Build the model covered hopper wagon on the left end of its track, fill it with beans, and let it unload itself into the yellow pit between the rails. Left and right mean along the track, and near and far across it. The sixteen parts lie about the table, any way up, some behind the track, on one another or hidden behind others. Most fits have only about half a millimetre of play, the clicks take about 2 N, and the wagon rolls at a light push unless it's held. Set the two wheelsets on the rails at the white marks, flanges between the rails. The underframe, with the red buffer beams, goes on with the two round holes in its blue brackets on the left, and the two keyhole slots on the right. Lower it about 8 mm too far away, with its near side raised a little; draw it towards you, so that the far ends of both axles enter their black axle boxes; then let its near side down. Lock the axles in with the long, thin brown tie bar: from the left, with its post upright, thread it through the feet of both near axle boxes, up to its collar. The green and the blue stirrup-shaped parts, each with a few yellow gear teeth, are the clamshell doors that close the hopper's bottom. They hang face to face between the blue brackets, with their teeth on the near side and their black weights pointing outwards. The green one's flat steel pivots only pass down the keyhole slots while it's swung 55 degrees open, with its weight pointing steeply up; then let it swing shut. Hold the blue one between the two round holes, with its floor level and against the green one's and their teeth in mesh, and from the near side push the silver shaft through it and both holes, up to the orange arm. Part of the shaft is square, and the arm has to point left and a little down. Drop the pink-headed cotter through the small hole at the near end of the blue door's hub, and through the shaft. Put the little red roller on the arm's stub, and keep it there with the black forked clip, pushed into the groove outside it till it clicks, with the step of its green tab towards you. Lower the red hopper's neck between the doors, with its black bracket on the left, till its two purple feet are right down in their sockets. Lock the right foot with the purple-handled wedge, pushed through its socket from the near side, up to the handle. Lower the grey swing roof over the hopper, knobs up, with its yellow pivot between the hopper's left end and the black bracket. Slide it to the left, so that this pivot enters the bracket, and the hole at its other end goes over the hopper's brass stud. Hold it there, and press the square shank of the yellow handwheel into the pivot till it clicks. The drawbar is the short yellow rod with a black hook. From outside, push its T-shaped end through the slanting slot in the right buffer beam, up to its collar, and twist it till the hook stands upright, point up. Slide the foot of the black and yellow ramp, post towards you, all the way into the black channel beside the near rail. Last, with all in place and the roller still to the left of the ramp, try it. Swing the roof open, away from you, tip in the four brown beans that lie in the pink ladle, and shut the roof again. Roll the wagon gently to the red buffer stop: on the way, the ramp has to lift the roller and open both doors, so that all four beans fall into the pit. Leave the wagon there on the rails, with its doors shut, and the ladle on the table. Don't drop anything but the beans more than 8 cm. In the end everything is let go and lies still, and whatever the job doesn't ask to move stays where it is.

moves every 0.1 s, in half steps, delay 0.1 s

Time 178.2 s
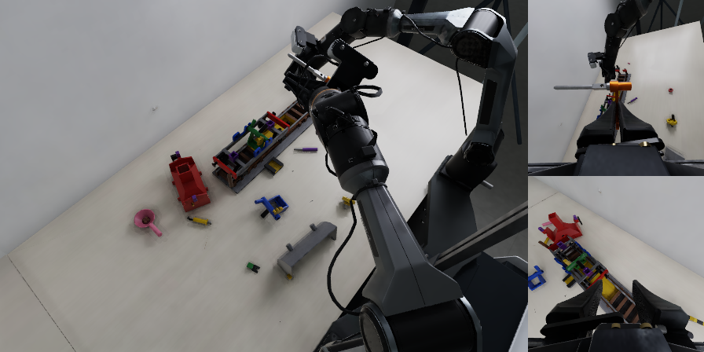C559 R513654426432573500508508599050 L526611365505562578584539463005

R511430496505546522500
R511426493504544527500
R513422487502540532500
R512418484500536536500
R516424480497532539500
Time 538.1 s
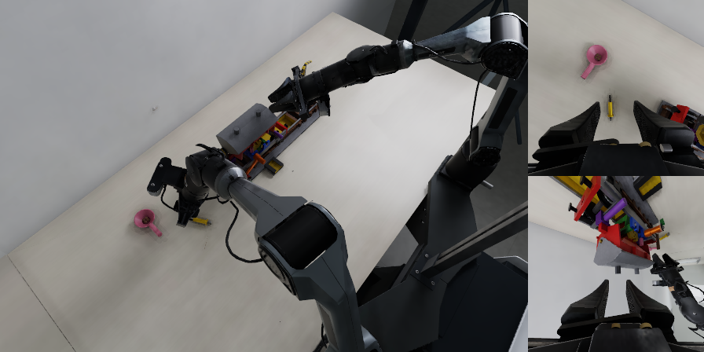C559 R502648393412547494505496400029 L452668343463591521527489596056

L532396585544518515500
L538396584544520515500
L542394582544520515500
L546392580546520516500
L548392577544520515500
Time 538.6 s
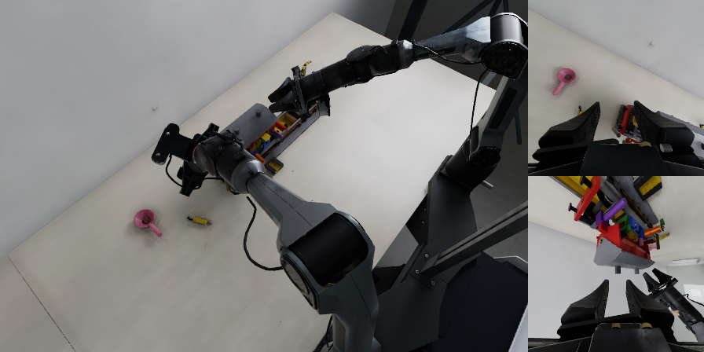C559 R502648393412547494505496400029 L457649358458576550540466585056

L551390571547518515500
L553388565547518515500
L555388559547516515500
L557392553546514513500
L558408546544510512500
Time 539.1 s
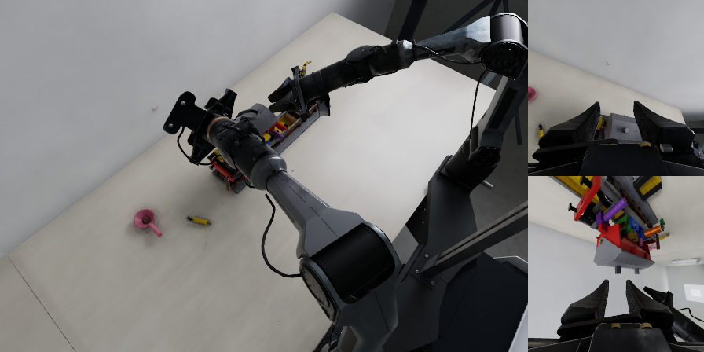C559 R502648393412547494505496400029 L466629371459554574552448567056

L557420541542508511500
L557430528544502509500
L557430518544498509500
L552440493545488511500
L545450472544480512500
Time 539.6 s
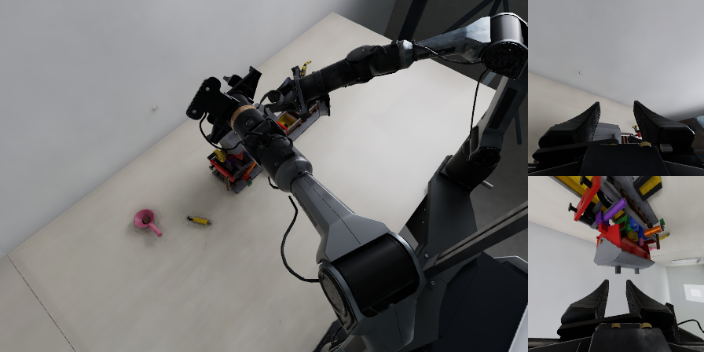C559 R502648393412547494505496400029 L478616377458529586557435550056

L525492459528474510500
L508530455512470507500
L498556455499472504500
L491568454493474502500
L489572456489476504500
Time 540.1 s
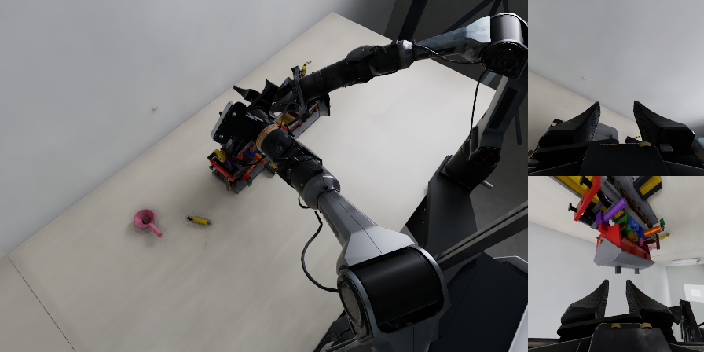C559 R502648393412547494505496400029 L481622369443520580551433554056

L488576457486476504500
L492556471489482504500
L492562471485484503500
L491570467482484503500
L488584460478480503500
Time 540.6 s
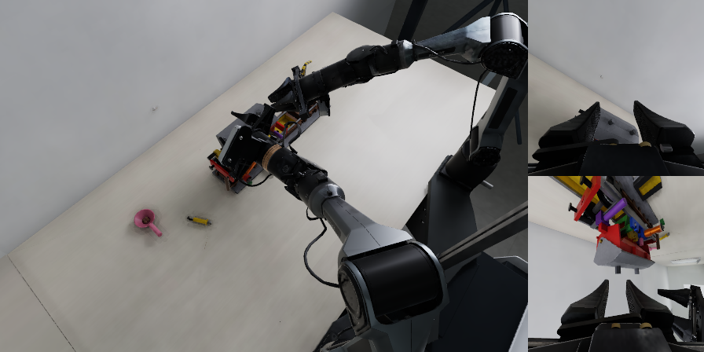C559 R502648393412547494505496400029 L479634363434525571546439565056

L492564468483484502500
L493564467482486503500
L493568461478486505500
L491582454473482504500
L495562465479486504500
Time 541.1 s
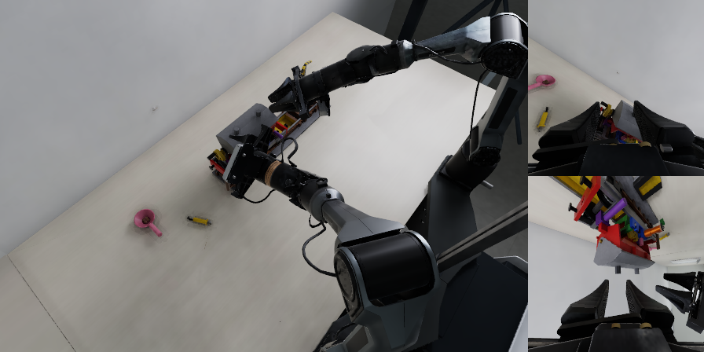C559 R502648393412547494505496400029 L478646357428532561540447575056

L493562464478486505500
L492568458475486506500
L490576451472484506500
L491584447469484506500
L491584444468484508500
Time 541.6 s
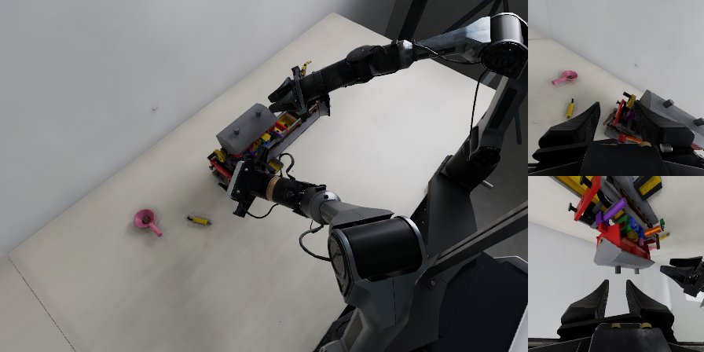C559 R502648393412547494505496400029 L476659350423539549534460585056

L494576447468486508500
L494574447468486508500
L493574448468486508500
L493570451468488508500
L496548461477492507500
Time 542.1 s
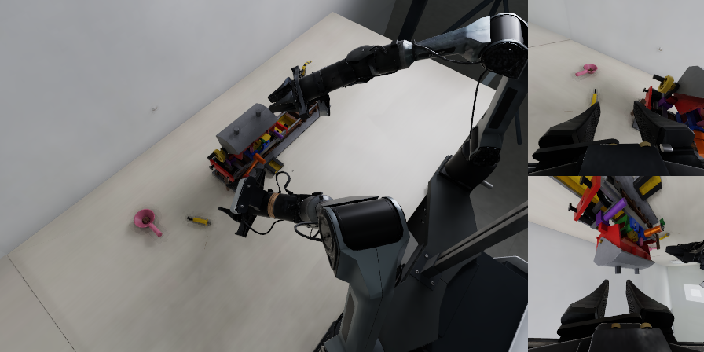C559 R502648393412547494505496400029 L474676341417546533527481594056

L496540466479494507500
L497536469482494506500
L497536469481494505500
L498532470483494505500
L500526474486494504500
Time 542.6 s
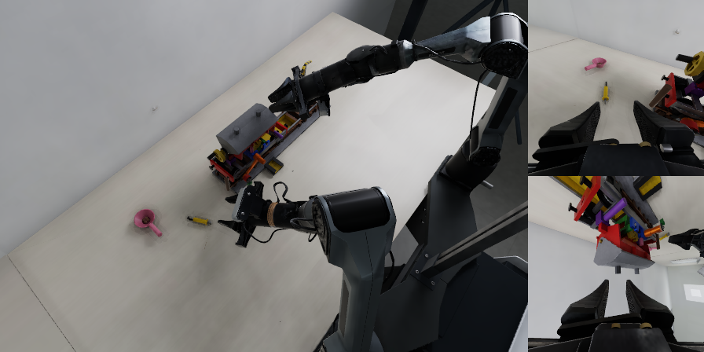C559 R502648393412547494505496400029 L474682337416547527526491596056

L500522477488494506500
L499518479488496506500
L498516480489496504500
L499514482489496504500
L498514483491496505500
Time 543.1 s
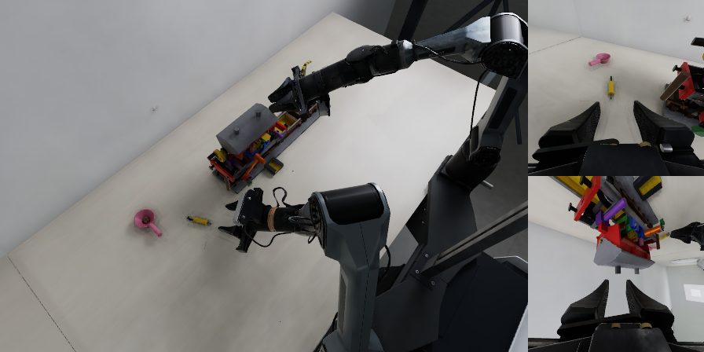C559 R502648393412547494505496400029 L473687334416549522524497597056

L498508486493496505500
L499502489496496505500
L499498492496498505500
L499498492
L499498492
L499498492
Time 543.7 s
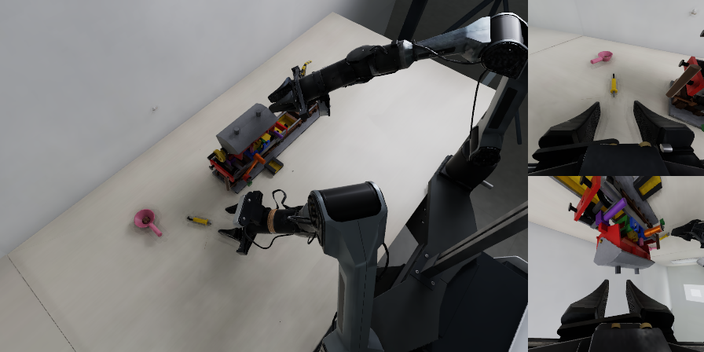C559 R502648393412547494505496400029 L473688333415548521523499597056

L501500493
L502500494
L501502496
hold
hold
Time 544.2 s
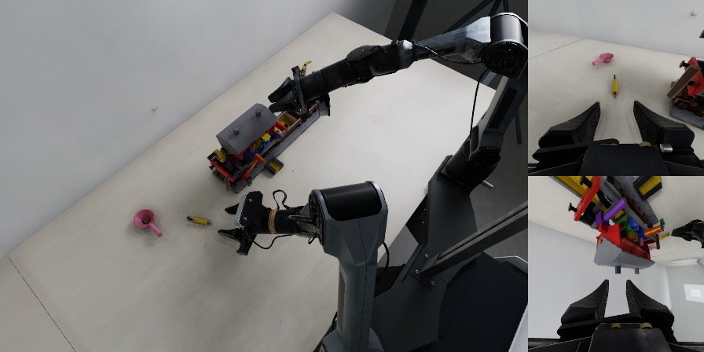C559 R502648393412547494505496400029 L473688333414547520523500597056

L484504500500500500479
L469508501500498500479
L458510505501498498488
L454508512
L468506515
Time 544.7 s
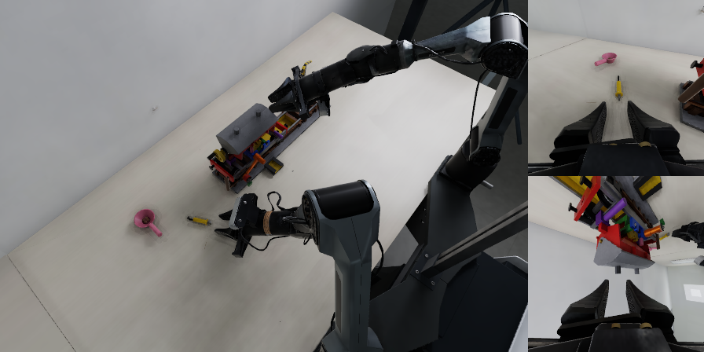C559 R502648393412547494505496400029 L468689332413547517520501598035

L475508516
L479510517
L480512515
L484508513
L486506512
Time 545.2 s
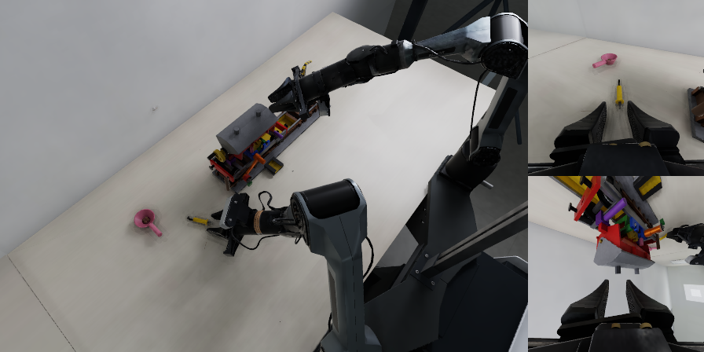C559 R502648393412547494505496400029 L464691333414547518521501598035

L484506513
L482508513
L482508513
L486506512
L491504511
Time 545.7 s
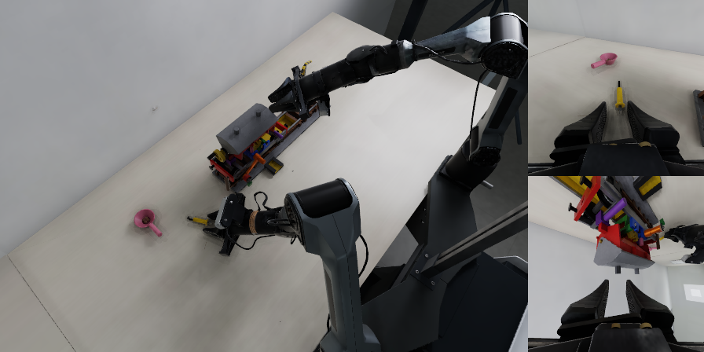C559 R502648393412547494505496400029 L462692333414547518521502598035

L496502512
L497500510
L497500510
L497500510
L497500507
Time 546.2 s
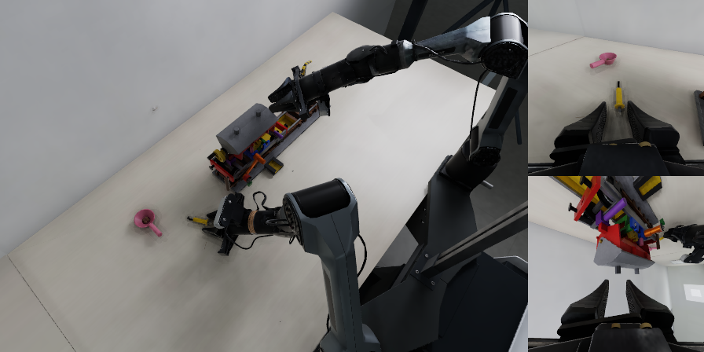C559 R502648393412547494505496400029 L461693334414548518522501598035

L499500504
hold
hold
hold
L500500500500500500466
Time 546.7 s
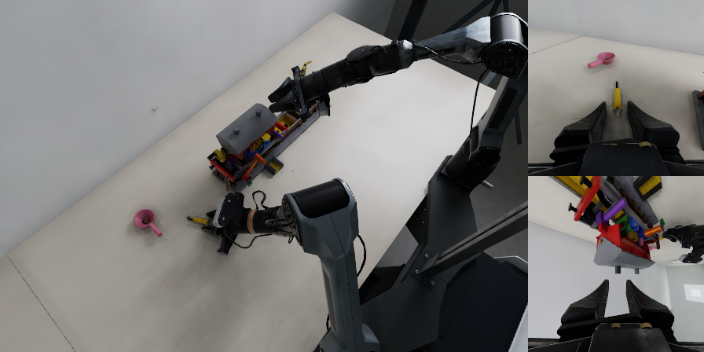C559 R502648393412547494505496400029 L461693335414548519522501598035

L500500500500500500466
L500500500500500500480
L500500500500500500486
L500500500500500500486
L500500500500500500486
L498490499
L498480499
L500460497
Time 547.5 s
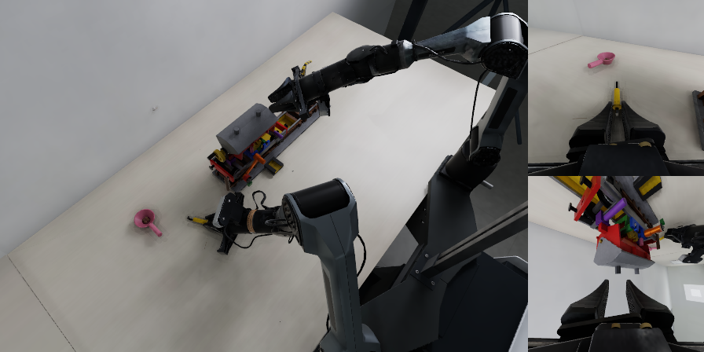C559 R502648393412547494505496400029 L461692335415548519522500598015

L500440497
L501428493
L500428487
L500452487
L500476487
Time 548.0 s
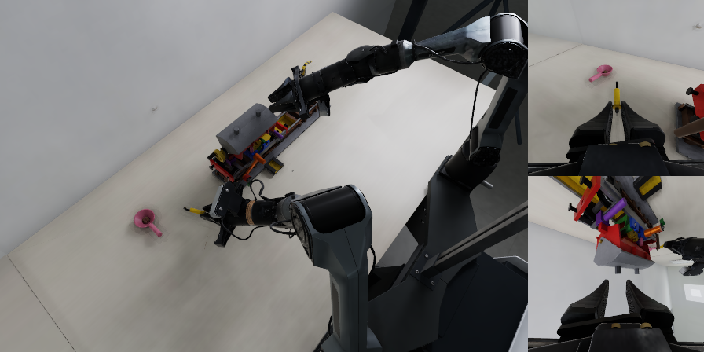C559 R502648393412547494505496400029 L461680336414547521523499597015

L502494488
L503498490
L502496491
L502496491
L501496493
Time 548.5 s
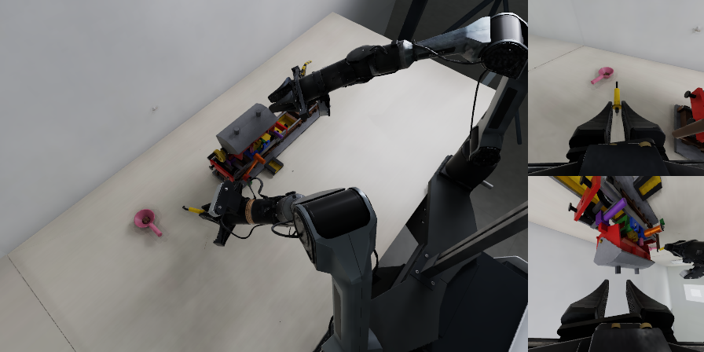C559 R502648393412547494505496400029 L461679336415548520523500597015

L501498496
hold
hold
hold
R508488493514494501520
R518478487530488501521
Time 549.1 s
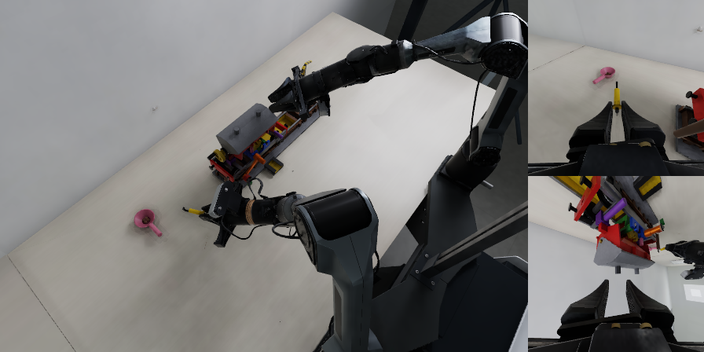C559 R502648393412547494505497400039 L461679335414548519522500597015

R525470482542482502511
R527470483547480502500
R527472483549478503500
R528472484547480502500
R528472484549480503500
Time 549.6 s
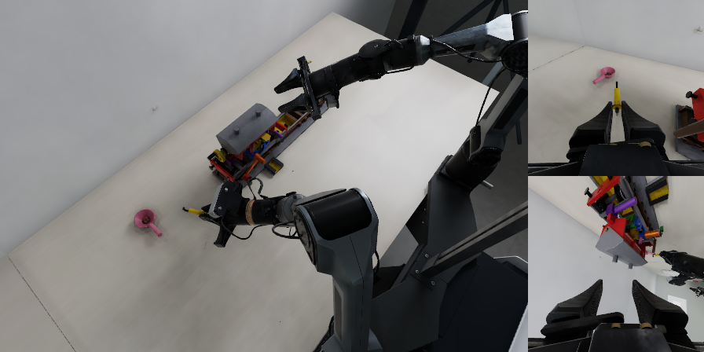C559 R508640390411546495518523404050 L461679335414548519522500597015

R527470486549480503500
R527472486550480502500
R527470486550480502500
R527470486550480502500
R527470486549480503500
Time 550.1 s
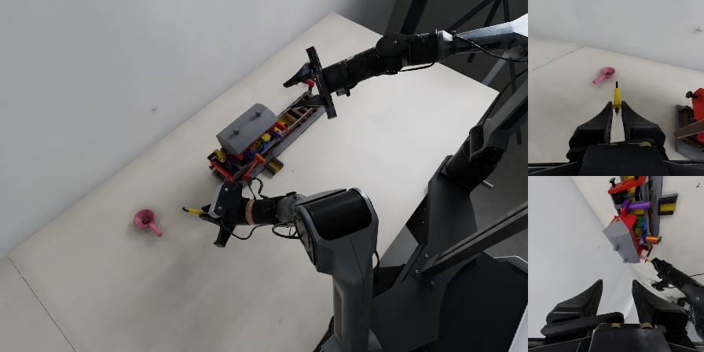C559 R513633387411545495531551419050 L461679335414548519522500597015

R524474489544482502500 L520480511501510506490
R522476489542484502500 L539460521501520511490
R519480489536486503500 L550448527503526515490
R519480489536486503500 L558438536503532518490
R519478489536484503500 L560434537502532520490
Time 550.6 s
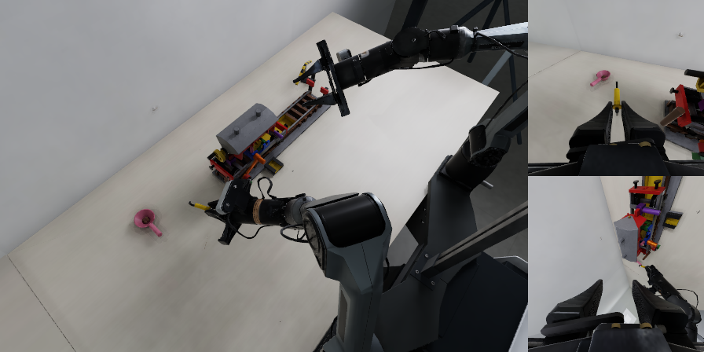C559 R518627384411545495538569438050 L467673337415544529533502594015

R515478491534486502500 L553438532503530518490
R516480490534486502500 L553438532503530518490
R517478485534484502500 L556436532502532520490
R517480485532484502500 L552440531502530520490
R517480485534484502500 L556440532502530520490
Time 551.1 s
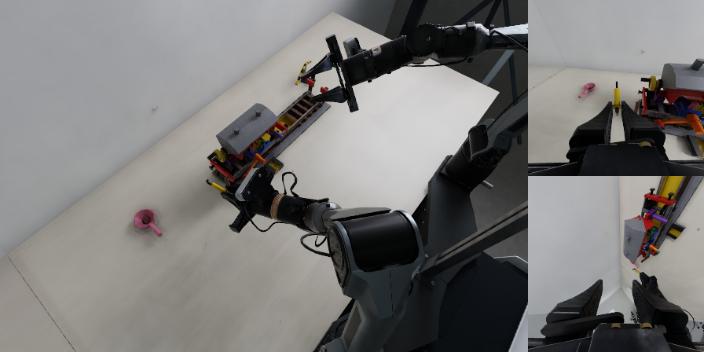C559 R521623383410544496541579455050 L477662342418535545549503587015

R518478487536484503500 L558436533502532520490
R518480487534484502500 L555440531503530518490
R518480487534484502500 L556438532502530520490
R517478485534484502500 L561438533502532520490
R516480487533484501500 L557442531502530520490
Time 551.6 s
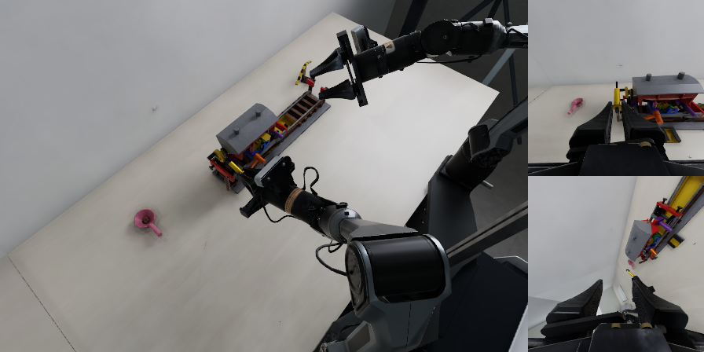C559 R526617381410543496543588478050 L488649348426524563566508575015

R516478487534484502500 L560442530501532518490
R517474485536484503500 L562440532501532518490
R514470486535484505500 L560446530500530516490
R516468487535484505500 L562444532502532517490
R516466487536482506500 L565440534502534517490
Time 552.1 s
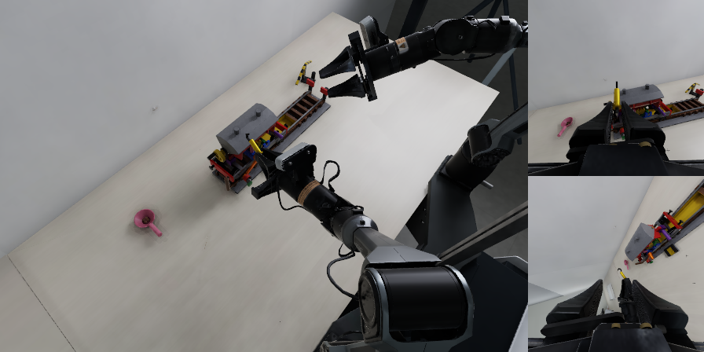C559 R529614378410544496544590497050 L498639352436517575577514562015

R514466488533484506500 L561442533502532517490
R514464488536484506500 L563438533503532518490
R513464487536484506500 L567434535503532518490
R513466487533484506500 L563438533503530518490
R514464488535484507500 L565434534503532518490
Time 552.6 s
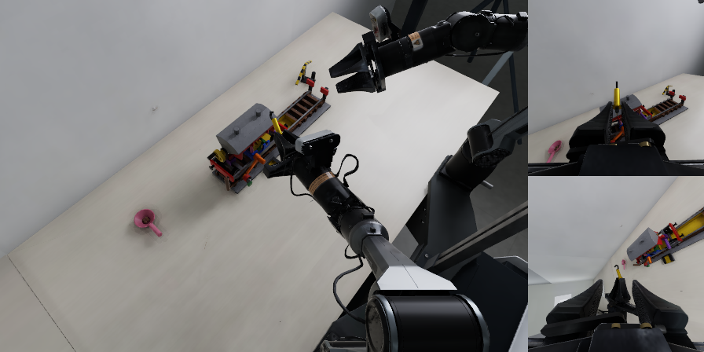C559 R533610376410544495542589519050 L508629357451510587586522546015

R514464488535484507500 L563436533503532518490
R512466489533486506500 L560440530505530517490
R507472491525490504500 L544456522503522512490
R502480494517494504500 L537462517503518510490
R498484499510496503500 L533464516504516508490
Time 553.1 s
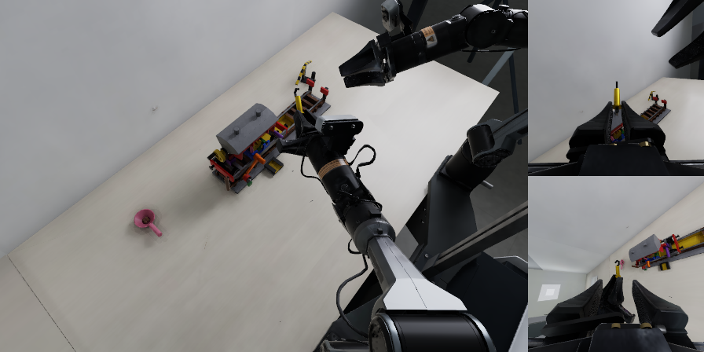C559 R536605374410543495538584538050 L518619362467505594590531530015

R496486499506496505500 L530462517504516508490
R496486499506498505500 L529464515503514505490
R496486499505498504500 L526470513503512505490
R496488502 L521474512505510504490
R497490500 L520474511503508502490
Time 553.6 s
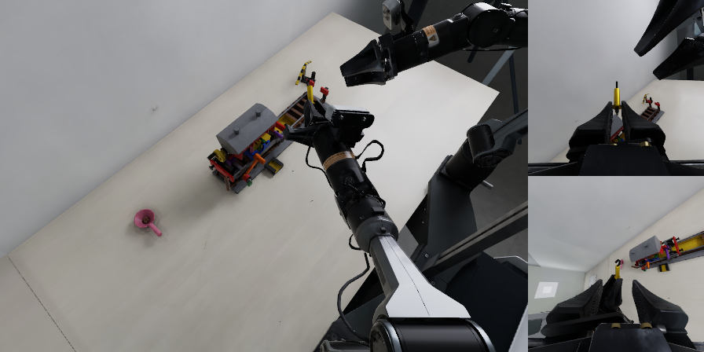C559 R536604374410542494537584541050 L523615364475503597591535522015

L520474511503508502490
L518474509503510502490
L514478508505508504490
L512482507503506502490
L506484505
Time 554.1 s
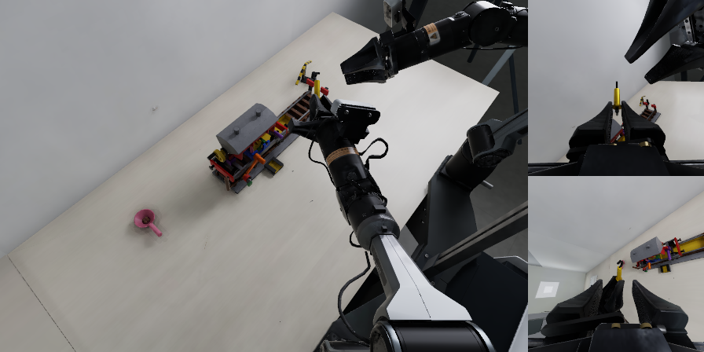C559 R536603374409542494536584541050 L525612365479502598592536519015

L505486504
L503486502
L502486504
L502490504
L503494502
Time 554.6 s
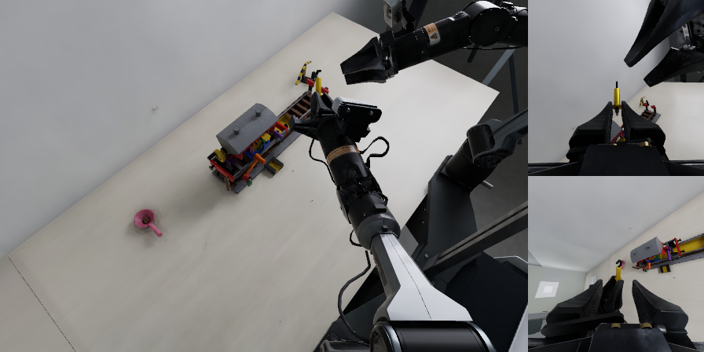C559 R536603374409542495536584541050 L526611366480501598591536518015

hold
hold
hold
R484506500499500502475
R473512499499500502475
R462516500499500502487
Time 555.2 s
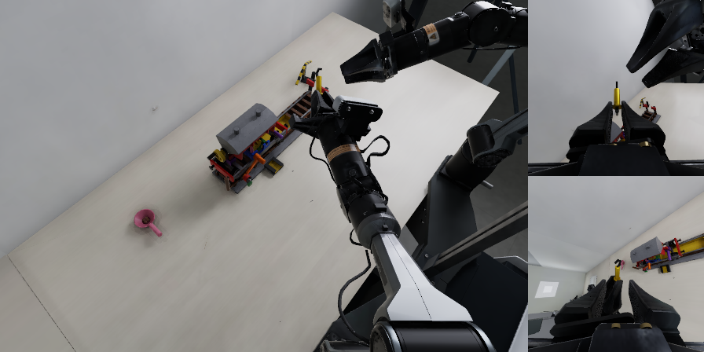C559 R534604374409542495536583542026 L526611366480501598591536518015

R462514500
R472508500
R476506498
R478504498
R478506498
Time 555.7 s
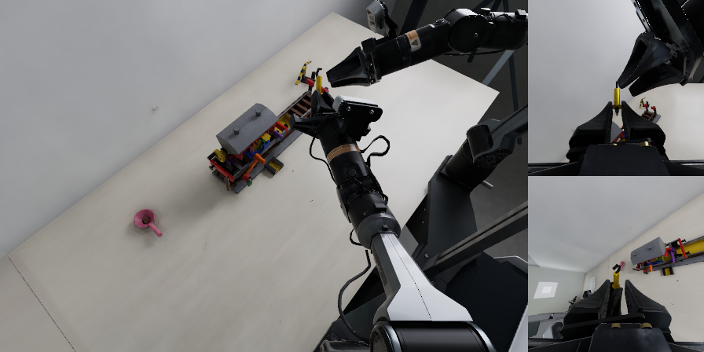C559 R528607374410542495537583541025 L526611366480501598592536518015

R480506499
R480504499
R480504499
R483504499
R488502498
